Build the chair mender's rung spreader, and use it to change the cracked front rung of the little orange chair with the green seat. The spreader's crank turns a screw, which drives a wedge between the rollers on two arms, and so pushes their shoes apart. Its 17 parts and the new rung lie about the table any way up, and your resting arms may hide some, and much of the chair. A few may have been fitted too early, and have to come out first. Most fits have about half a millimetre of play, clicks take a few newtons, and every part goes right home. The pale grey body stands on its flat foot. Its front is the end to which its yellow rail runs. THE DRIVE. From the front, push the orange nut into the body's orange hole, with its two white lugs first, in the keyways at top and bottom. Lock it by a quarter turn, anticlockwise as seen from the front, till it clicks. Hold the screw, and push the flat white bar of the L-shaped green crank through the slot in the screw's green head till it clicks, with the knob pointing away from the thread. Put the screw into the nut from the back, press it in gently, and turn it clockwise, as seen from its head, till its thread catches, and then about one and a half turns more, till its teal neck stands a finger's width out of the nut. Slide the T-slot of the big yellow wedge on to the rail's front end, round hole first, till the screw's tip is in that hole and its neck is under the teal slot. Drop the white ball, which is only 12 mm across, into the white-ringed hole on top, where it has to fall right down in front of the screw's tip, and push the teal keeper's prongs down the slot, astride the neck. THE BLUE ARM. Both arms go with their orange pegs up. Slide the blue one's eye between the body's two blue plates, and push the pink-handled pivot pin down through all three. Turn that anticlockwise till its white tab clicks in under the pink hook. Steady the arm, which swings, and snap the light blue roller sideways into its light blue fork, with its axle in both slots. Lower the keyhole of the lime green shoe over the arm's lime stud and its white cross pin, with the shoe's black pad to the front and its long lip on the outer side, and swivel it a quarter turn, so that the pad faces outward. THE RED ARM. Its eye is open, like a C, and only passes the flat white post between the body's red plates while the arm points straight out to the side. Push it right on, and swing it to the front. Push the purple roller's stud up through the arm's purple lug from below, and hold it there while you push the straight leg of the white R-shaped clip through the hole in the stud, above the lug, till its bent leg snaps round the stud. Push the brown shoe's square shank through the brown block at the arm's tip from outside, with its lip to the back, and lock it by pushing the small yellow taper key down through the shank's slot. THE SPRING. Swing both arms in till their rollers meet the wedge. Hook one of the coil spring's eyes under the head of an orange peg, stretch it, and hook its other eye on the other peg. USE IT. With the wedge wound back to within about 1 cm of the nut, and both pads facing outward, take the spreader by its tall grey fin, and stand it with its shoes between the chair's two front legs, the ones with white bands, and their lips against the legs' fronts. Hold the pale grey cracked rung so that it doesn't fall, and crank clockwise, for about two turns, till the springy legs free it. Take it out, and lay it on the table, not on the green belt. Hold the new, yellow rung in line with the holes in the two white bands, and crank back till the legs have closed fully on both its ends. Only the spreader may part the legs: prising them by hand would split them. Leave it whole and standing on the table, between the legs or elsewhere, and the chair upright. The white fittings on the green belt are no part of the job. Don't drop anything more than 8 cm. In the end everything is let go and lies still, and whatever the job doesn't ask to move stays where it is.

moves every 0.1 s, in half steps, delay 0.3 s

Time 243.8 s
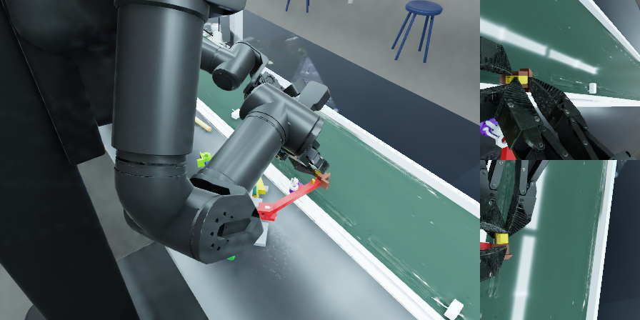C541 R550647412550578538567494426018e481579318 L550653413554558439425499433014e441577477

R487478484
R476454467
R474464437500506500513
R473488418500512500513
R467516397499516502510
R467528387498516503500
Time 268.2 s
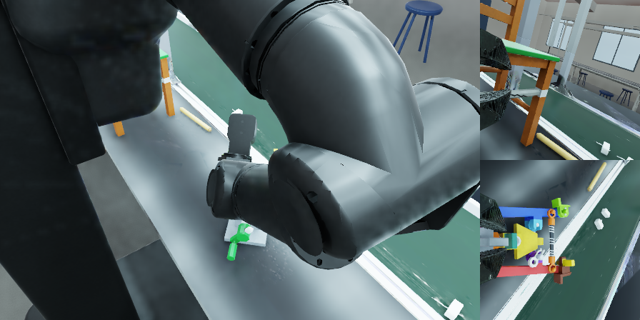C541 R505642391513570570598499483023e521535289 L419628484540517590521594473027e354546453

R503512502496500499500
R504514505496500499500
R504514505
R504508505
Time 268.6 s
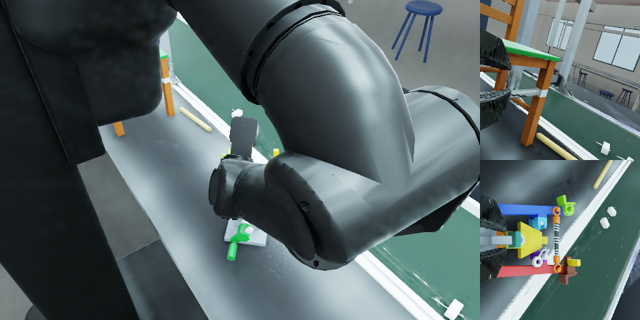C541 R506645391512572568599499483023e521537289 L419628484540517590521594473027e354546453

R503504502
hold
R503502499498500499477
R503502499498500499477
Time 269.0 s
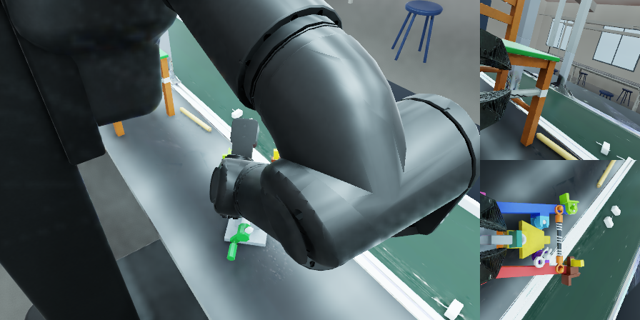C541 R506646392512573567598499483023e520539290 L419628484540517590521594473027e354546453

R501500503500500500485
R502500504500500500489
R503498502500500500489
R502498504500500500489
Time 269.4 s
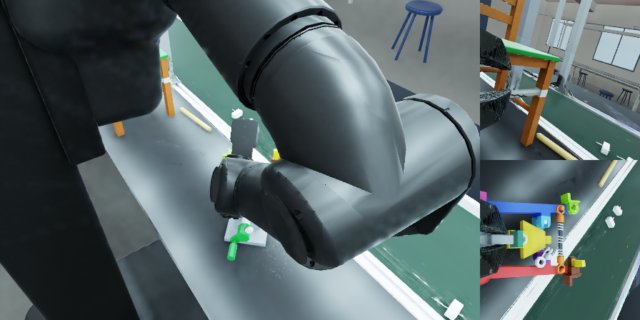C541 R506647392512573567599499483012e520539290 L419628484540517590521594473027e354546453

R501498503
R503498502
R503500502
hold
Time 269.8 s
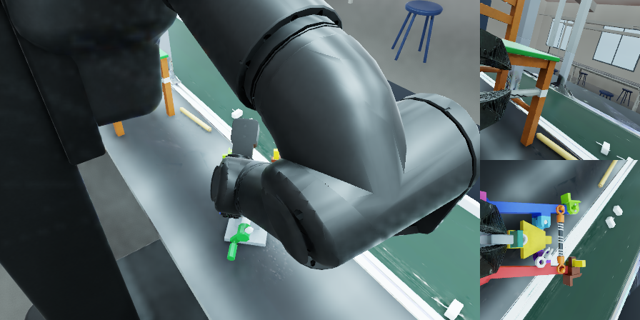C541 R506647392512574566599499483012e520538290 L419628484540517590521594473027e354546453

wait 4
R503486502
R503472502
R500462507
R496454517506498499490
R483460537507490500490
R474470547504486501490
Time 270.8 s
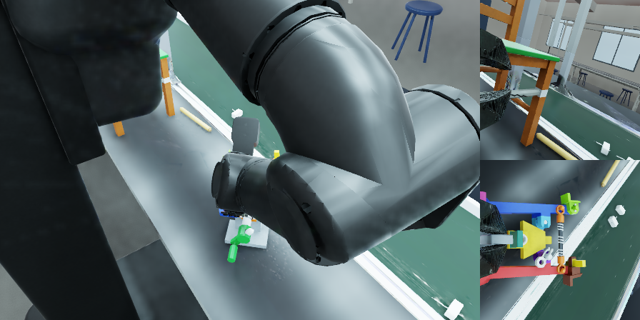C541 R506646390512575565599499483012e521537290 L419628484540517590521594473027e354546453

R467476562504482501490
R463474574510482499490
R464476577510482499490
R460478572507480500490
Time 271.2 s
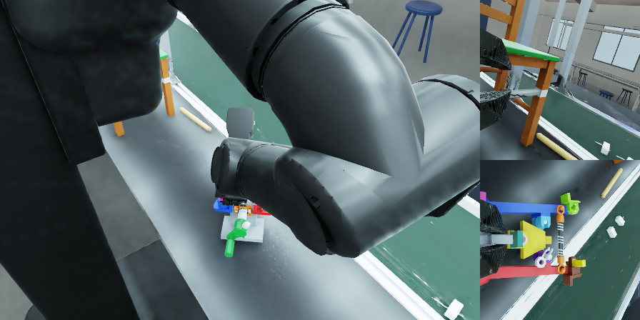C541 R503643391508576564599499489012e522536290 L419628484540517590521594473027e354546453

R457480570506480502490
R459476573509482501490
R458476575509480501490
R454476573509480501490
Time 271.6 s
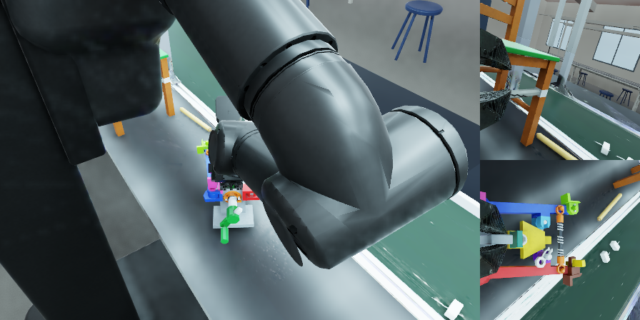C541 R495642402498576565600499505012e521545294 L419628484540517590521594473027e354546453

R454476573509480501490
R457474572509480501490
R456476571508480503490e489550546
R458478571508480503490e490550548
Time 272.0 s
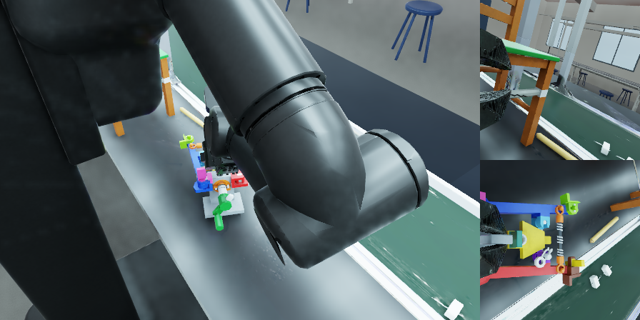C541 R487642412488576564598499519012e519555300 L419628484540517590521594473027e354546453

R456478571508482503490
R456478571507482500490
R454476570509480501490
R452476569508478503490
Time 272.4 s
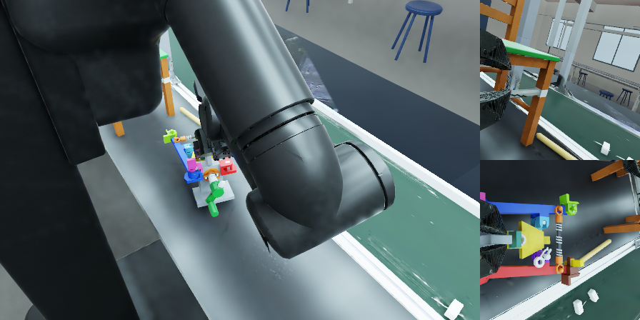C541 R479642422478576562594500533012e518564308 L419628484540517590521594473027e354546453

R455478569506478502490
R455478569507480500490
R456476567509482501490
R457478562508482503490
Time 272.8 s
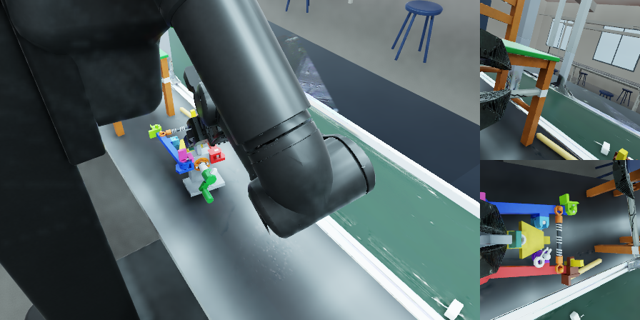C541 R471642431469575558589501546012e519571320 L419628484540517590521594473027e354546453

R459482559506486502490
R462484558506490502490
R460484560506492502490
R458486556506494502490
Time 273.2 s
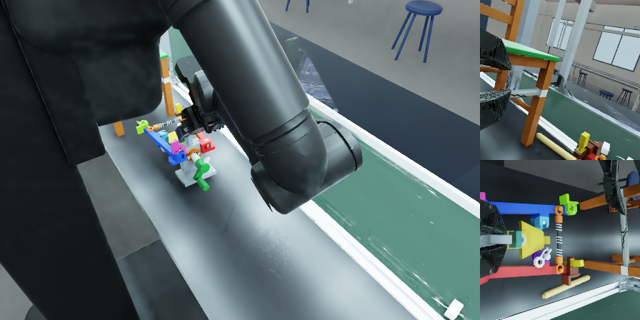C541 R464642440463575555583501555012e520575332 L419628484540517590521594473027e354546453

R468484541506498502490e477514528
R474482536506498502490e477512521
R474486533505498503490
R472484535507500504490
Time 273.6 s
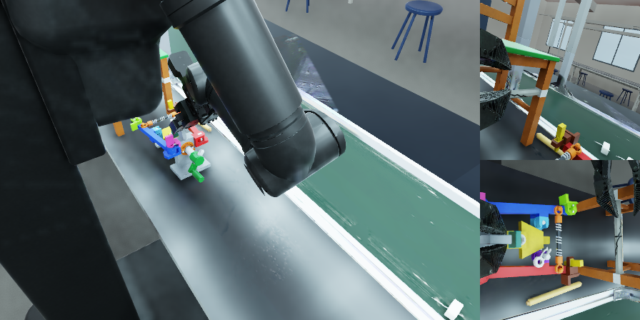C541 R458643449461575553581500559012e517578343 L419628484540517590521594473027e354546453

R479480529508500503490
R480480527506498502490
R480482527506498502490
R480482527505498503490
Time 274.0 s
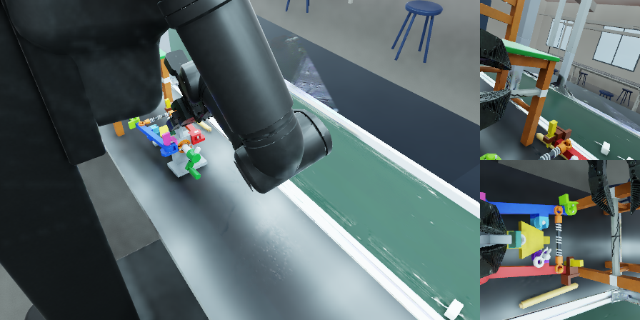C541 R455644452461575553581500559012e514580346 L419628484540517590521594473027e354546453

R480482527505500503490
R481482528506500502490
R482482524506500502490
R485482519505498503490
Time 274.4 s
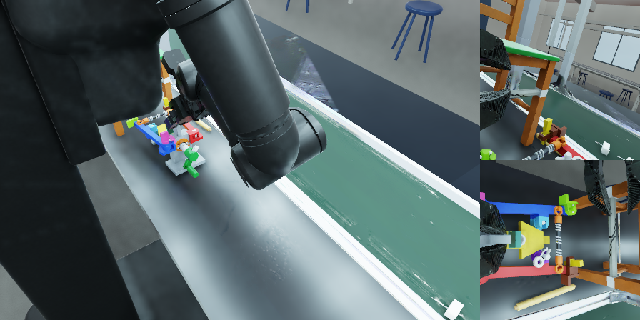C541 R454645454461575553580500559012e512581348 L419628484540517590521594473027e354546453

R487482516505498503490
R488482514505498503490
R488480514505498503490
R490480512506498502490
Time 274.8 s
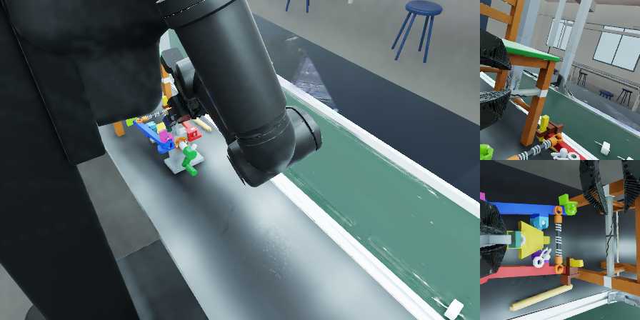C541 R453645456461575553581500559012e511581350 L419628484540517590521594473027e354546453

R490482512506500502490
R490482512
R492486509
R497492505
R501496503
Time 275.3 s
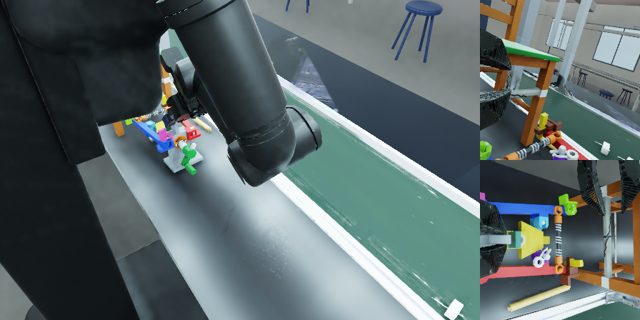C541 R452644457460574554580500559012e511581350 L419628484540517590521594473027e354546453

hold
hold
hold
hold
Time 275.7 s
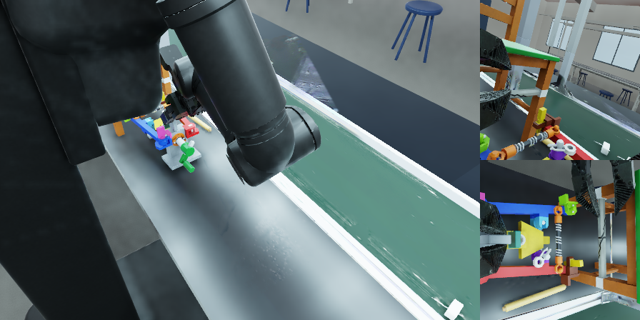C541 R451642458460573555580499560012e511581351 L419628484540517590521594473027e354546453

hold
R496504507
R488506514499498502490
R483506518
R481504518
R481502518
R482502520497498501490
R481502521
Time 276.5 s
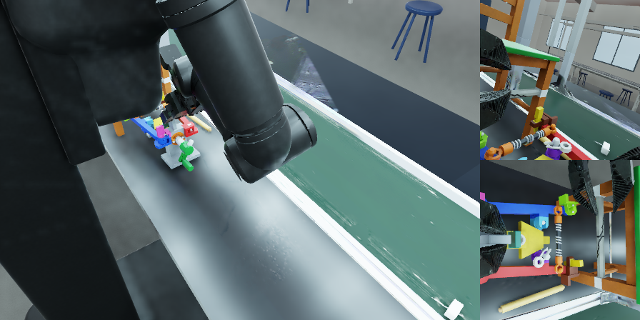C541 R449643460460573555580500560012e510582353 L419628484540517590521594473027e354546453

R482502520
R483502518
R485502516
R490502512
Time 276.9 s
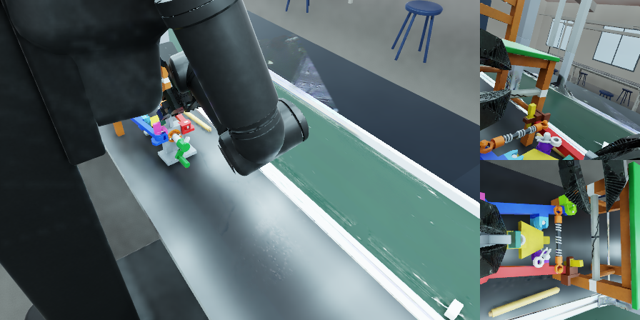C541 R447644464459574554580500560012e508582357 L419628484540517590521594473027e354546453

R489502509
R489506509
R490506508
R492508504
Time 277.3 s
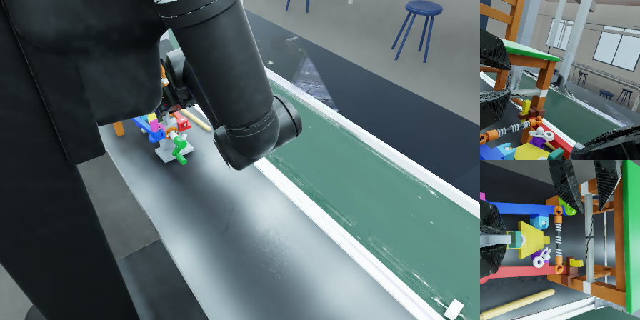C541 R444644467459574554580501560012e505582361 L419628484540517590521594473027e354546453

R495508504
R496508502
R494504501
R496502499
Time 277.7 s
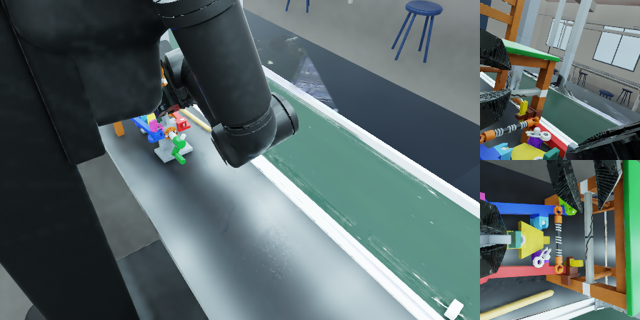C541 R443645468459574554580501560012e504582362 L419628484540517590521594473027e354546453

R496502499
R497502498
R497502498
R497502498
R497502498
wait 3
R498504499 L498526506505510511500
R497508501 L500550512509518523500
R500508500500500500514 L513550535504506508500e512526479
R501506498500500500510 L527536554496490488500e511528464
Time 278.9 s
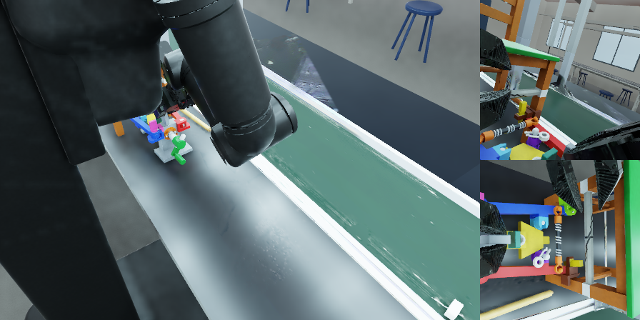C541 R443645469459574554580500560012e504582363 L419629484541517590520594473027e354547453

R503508495498502499508 L520522554495484482500
R521496475 L510510533498492492500
R531474463 L502504511
R542464458498502499511 Le498498467
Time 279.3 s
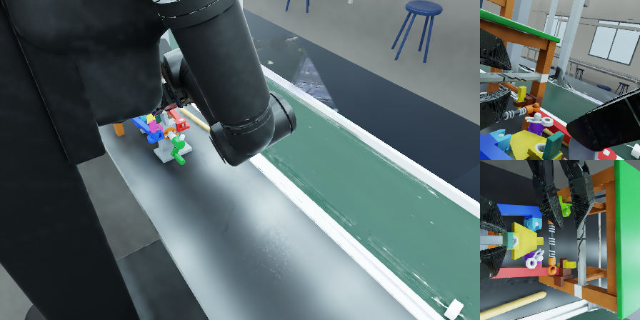C541 R441644470457572555579500561019e504582363 L422637489543518589516595472027e356551450

R545466453498502499511 Le496498462
R550504442506504506509 L492500502
R551532438515506514500 L496500502
R553562427507506512500
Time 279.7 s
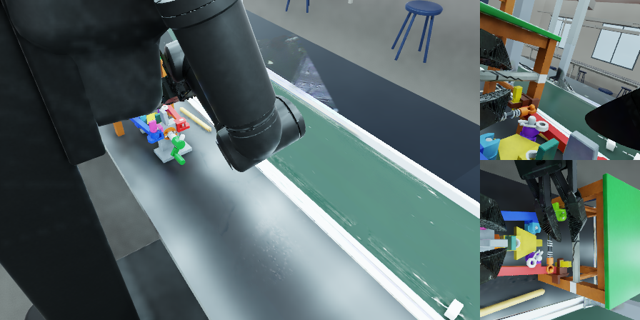C541 R444635465457571556579501561026e507582357 L424638493541518590521594472027e357552447

R546572430503504507500 Le498498470
R543574435504504505500 Le498498467
R542580432499504504500 L493500500
R537582433501502503500
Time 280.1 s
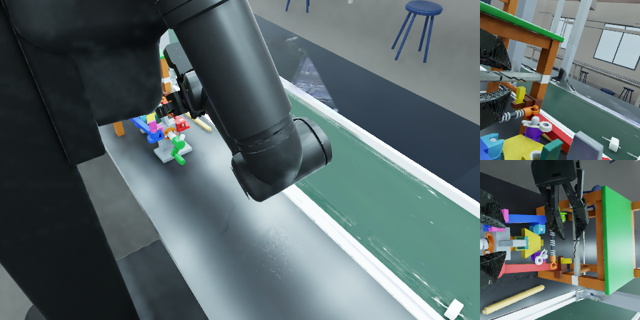C541 R450635457451559564580501560032e513580340 L423638493541518590521594472027e357552445

R535578439502500501500
R533580438498500499500
R524560456 Le501500477
R518552462497500498500 Le501500477
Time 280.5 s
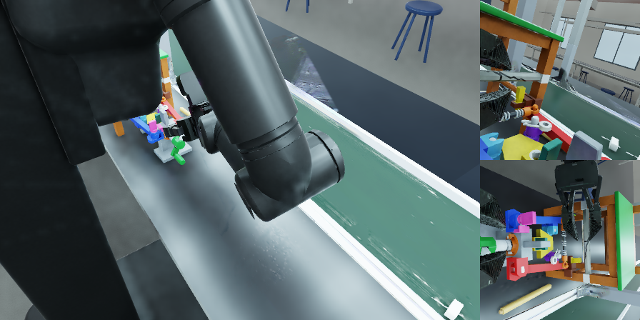C541 R454643450448551569580501559032e515577330 L423638493540518590521594472027e356552442

R518546466 L494502501
R520552463
R516546468
R514540471497500498500
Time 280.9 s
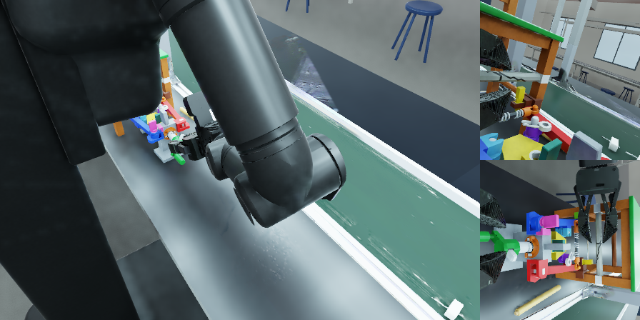C541 R458651443447548570580500560032e514576327 L423638493540518590521594472027e356552440

R513536473
R512534474 Le501500484
R511532476 Le502500482
R511532476
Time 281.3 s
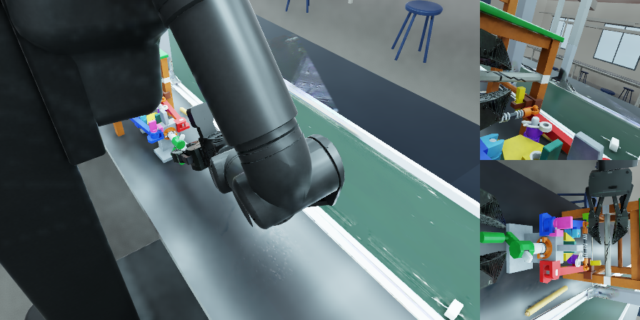C541 R459656440447548570580500560032e514576326 L423638494540518590521594472027e356552439

R511530476497500498500
R509526479
R509524482495500497500
R508520484495500497500
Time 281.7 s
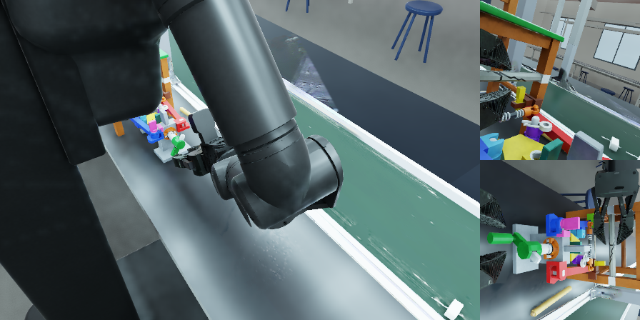C541 R460658439447548570580500560032e513576326 L423638493540518590521594472027e356551438

R508518484
R508518484
R508520484495502497500
R508516488
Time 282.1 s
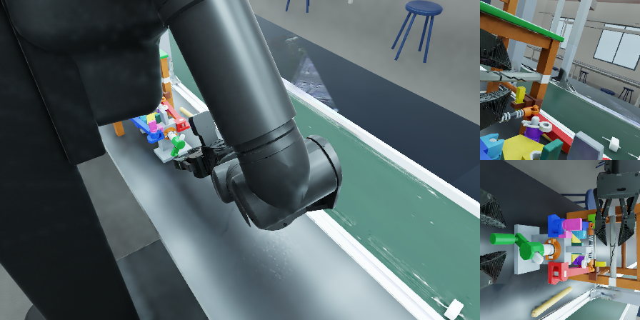C541 R460659438447547570580499561032e513576326 L423638494540518590521594472027e356551437

R504510491
R503504495
R502504497
hold
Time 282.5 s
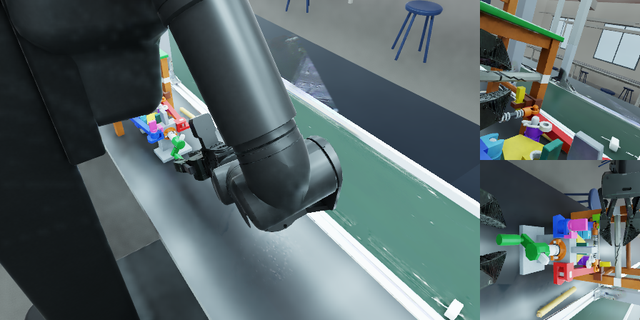C541 R461661437448549570580499560032e513576326 L423638493540518590521594472027e356551437

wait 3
R492508512 L492500509
R487516520 L483502518
R486510517 L485502516
R490506515 L493502514
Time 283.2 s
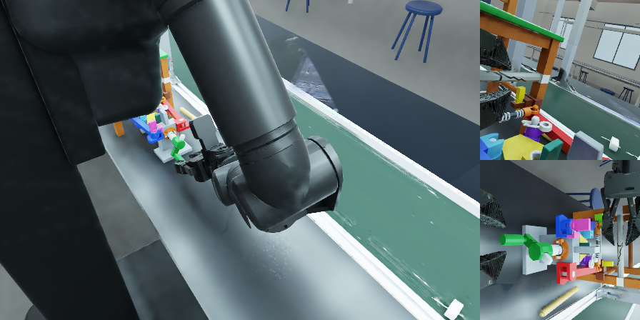C541 R461662436448550570580500560032e513576326 L423638493540518590521594472027e356551437

R490508515 L497504515
R490508515 L498502518502498501500
R494504513 L500500514
R495504511 L503502514
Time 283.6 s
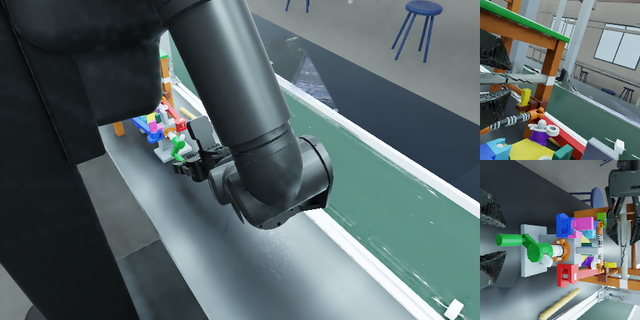C541 R459664439448550569580500560032e511578329 L421639496540518590521594472027e356551439

R494506513 L506504513
R494506513 L507502514
R494504513 L507500514
R496502509 L505500511
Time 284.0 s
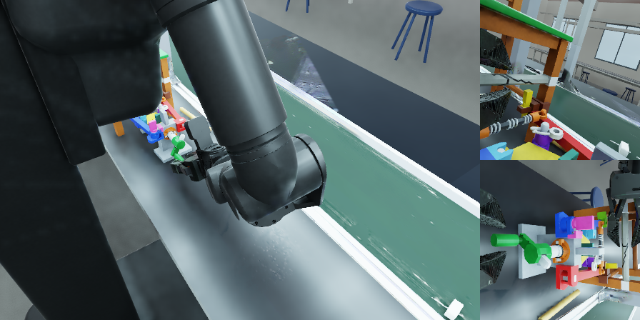C541 R457666441448550569580500560032e510579332 L420639499539518590521594473027e356551439

R499500504 L503500507
R501498503498500499468 L502500504501500498473
R502498501498500499468 L501500503500500500473
R501498503500500500477 L501498503500500500481
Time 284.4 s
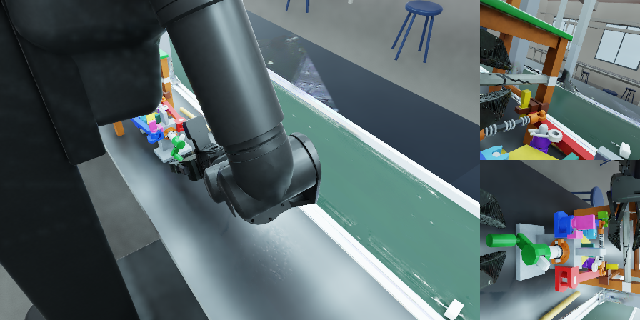C541 R456667442448550570580500560032e509580333 L421640500539517590521594473027e357552440

R503500502500500500484 L501500503500500500485
R502500501500500500484 L502500501500500500485
R502498501500500500484 L502500501500500500485
hold
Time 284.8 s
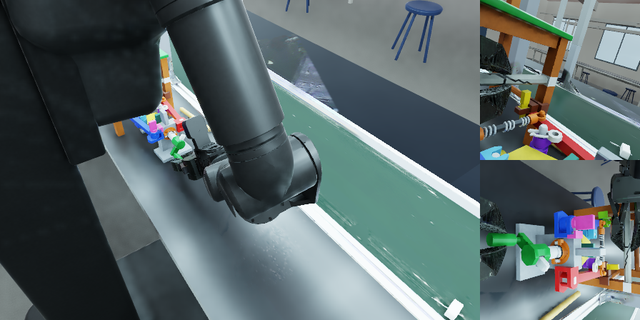C541 R456667443448550569580500560017e509580333 L421640501539517590521594473016e357552440

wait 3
R497496498
R491494499
R485488497
R479482496
R479470496
R481460497
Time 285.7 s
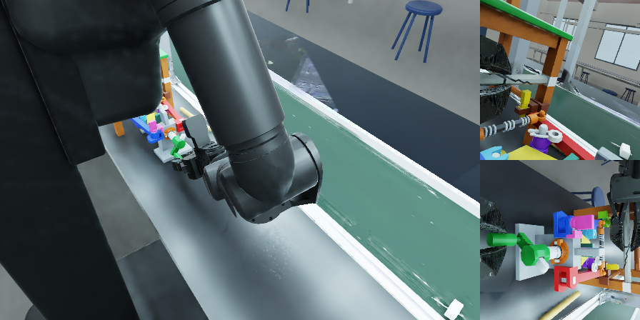C541 R456666443448551569580500560017e509580333 L421640501539517590521594473016e357552440

R489452502
R497450508
R508452517
R516456523
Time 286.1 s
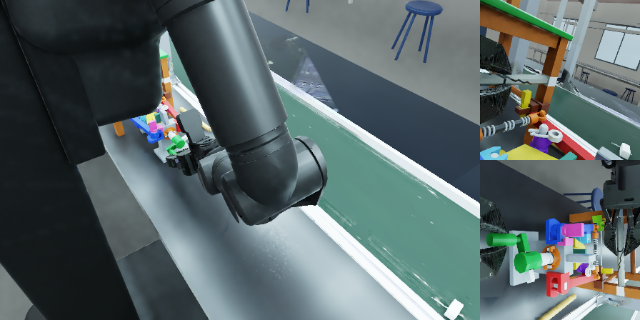C541 R453661441449551569580500560017e510579330 L421640501539517590521594473016e357552440

R525464528
R531470533
R537480534
R540488534
